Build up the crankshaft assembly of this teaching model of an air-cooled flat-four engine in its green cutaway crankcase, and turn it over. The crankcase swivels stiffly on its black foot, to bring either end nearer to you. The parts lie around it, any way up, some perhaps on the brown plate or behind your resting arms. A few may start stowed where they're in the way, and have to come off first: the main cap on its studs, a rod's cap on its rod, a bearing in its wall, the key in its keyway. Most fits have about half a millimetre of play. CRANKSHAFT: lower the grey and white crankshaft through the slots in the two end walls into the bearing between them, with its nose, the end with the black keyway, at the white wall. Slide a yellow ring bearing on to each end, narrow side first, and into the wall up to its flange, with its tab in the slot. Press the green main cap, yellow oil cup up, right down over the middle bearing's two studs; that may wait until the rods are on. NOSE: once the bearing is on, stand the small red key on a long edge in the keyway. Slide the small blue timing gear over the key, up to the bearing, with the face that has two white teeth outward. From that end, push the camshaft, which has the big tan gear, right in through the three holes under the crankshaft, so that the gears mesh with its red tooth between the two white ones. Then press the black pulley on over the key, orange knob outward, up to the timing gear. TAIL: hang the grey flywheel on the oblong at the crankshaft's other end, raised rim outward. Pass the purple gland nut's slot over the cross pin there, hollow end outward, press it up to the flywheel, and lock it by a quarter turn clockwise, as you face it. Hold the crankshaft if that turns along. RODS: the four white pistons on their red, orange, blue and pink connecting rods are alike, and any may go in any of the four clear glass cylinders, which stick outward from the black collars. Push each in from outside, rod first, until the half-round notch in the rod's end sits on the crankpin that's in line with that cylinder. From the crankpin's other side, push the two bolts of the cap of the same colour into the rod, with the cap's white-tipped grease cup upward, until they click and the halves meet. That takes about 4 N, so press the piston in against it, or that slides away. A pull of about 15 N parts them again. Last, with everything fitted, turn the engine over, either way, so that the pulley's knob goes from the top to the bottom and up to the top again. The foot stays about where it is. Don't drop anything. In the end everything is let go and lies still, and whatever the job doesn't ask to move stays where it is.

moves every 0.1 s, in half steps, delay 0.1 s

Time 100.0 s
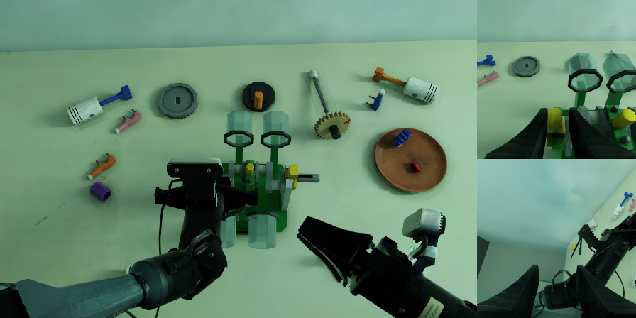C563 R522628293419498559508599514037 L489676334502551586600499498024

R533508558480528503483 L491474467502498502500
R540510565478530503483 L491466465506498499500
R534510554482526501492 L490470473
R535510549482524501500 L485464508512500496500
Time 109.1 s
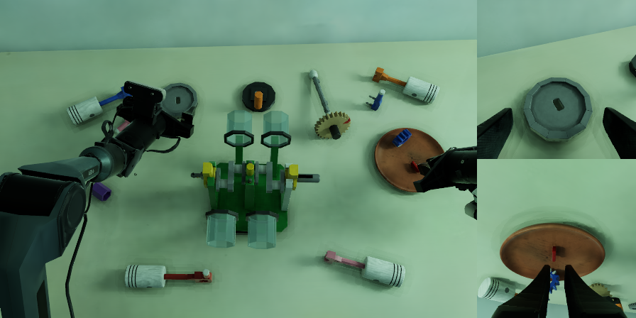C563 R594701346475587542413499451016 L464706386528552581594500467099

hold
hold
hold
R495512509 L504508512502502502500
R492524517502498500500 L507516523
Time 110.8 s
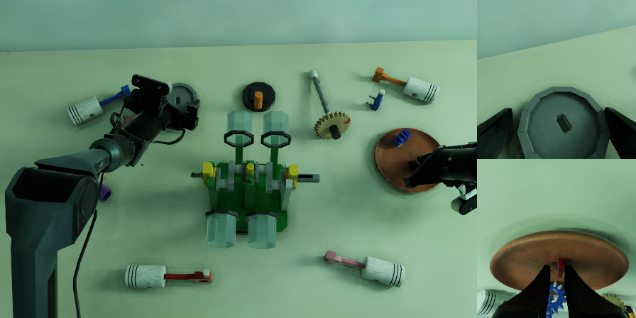C563 R593710351476587543412499453016 L465711394529551581594501466099

R494502503
R492502501
R492502501
R494502501
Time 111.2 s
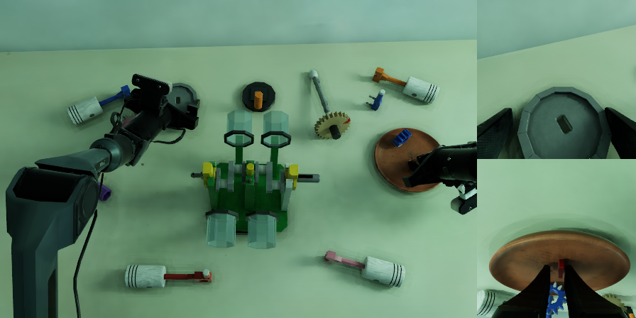C563 R592710351476587543412499452016 L465711394529551581594501466099

hold
L504500497
R500500500500500500493 L504500497500502500486
R500500500500500500493 L502500500500502500486
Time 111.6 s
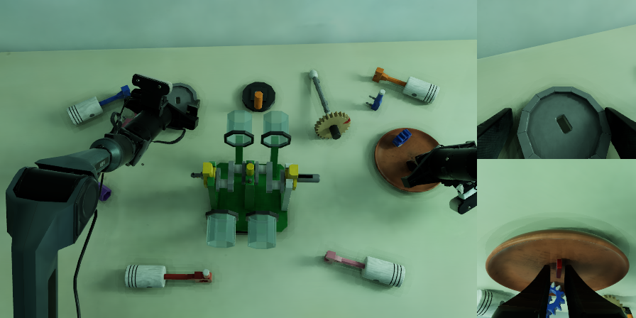C563 R592710352476587543413499451014 L465711394529551581594501466096

L502500500500500500492
hold
hold
hold
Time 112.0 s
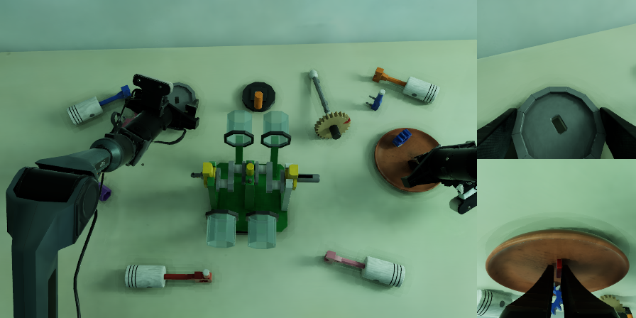C563 R592710352476587543413500451008 L466711394529551581594501465088

R500500500500500500492 L500500500500500500460
R500500500500500500492
hold
hold
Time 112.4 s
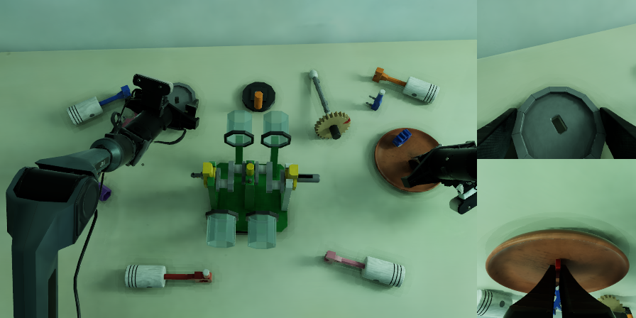C563 R592710352476587543413500451004 L466711394529551581594501465088

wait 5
R494474501500498502496 L496474499500498498490
R490450503500496502496 L492446497
R460430506502484502496 L465428485499486492490
R430422504502470502496 L442416474498476486490
R413432498500464502496 L426428466498470484490
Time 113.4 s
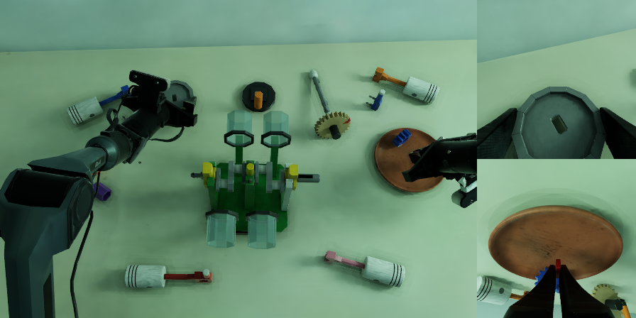C563 R589703353474586543415500447004 L464706392528552581595499468088

R410444493498464502496 L416446464497466482490
R424456491498468500496 L422460465498468484490
R427460486500468500496 L424466463496468486490
R427458484500466500496 L423466459498468486490
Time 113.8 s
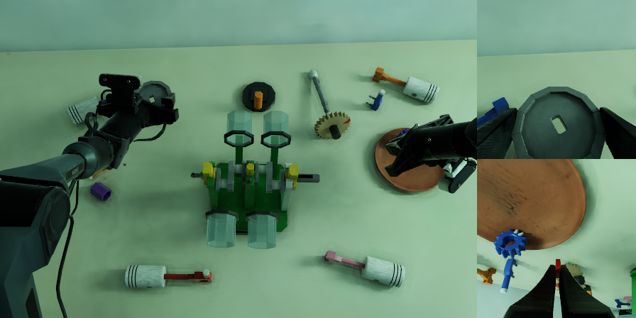C563 R575696353465586537427499432004 L453698386518553583598490486088

R433462483500470500496 L428468462498472488490
R432460479500468498497 L424474461495470491490
R430460476500466498496 L421476457493470491490
R436462475500468498497 L427480458491472491490
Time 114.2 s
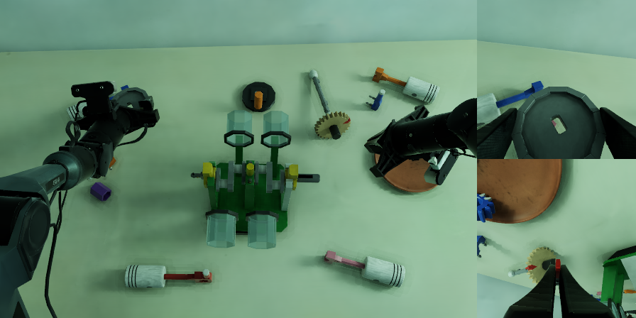C563 R563690352459586530440499420004 L442695379507556583599484502088

R435462471500466498497 L429486458487474492490
R432462465499464496497 L431492457481476493490
R443466468501468496497 L440494462481480495490
R442464462501468496497 L451494467475488494490
